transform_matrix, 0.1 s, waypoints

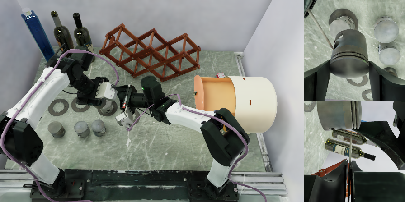R 343 95 205, 22 94 -28, -5 30 95, 2. L 320 180 186, 11 -37 -92, -97 18 -19, 57. Camera -150 -23 944, 52 -3 -85, 0 -100 4
right matrix: -0.975 -0.054 0.216 0.343 0.191 0.296 0.936 0.095 -0.115 0.954 -0.278 0.205; gripper: 0.002
left matrix: -0.237 -0.966 0.107 0.320 -0.911 0.182 -0.370 0.180 0.338 -0.185 -0.923 0.186; gripper: 0.057

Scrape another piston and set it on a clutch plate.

right matrix: -0.976 -0.058 0.210 0.344 0.185 0.293 0.938 0.094 -0.116 0.954 -0.275 0.206; gripper: 0.000
left matrix: -0.262 -0.961 0.088 0.313 -0.912 0.217 -0.348 0.180 0.316 -0.171 -0.933 0.182; gripper: 0.016
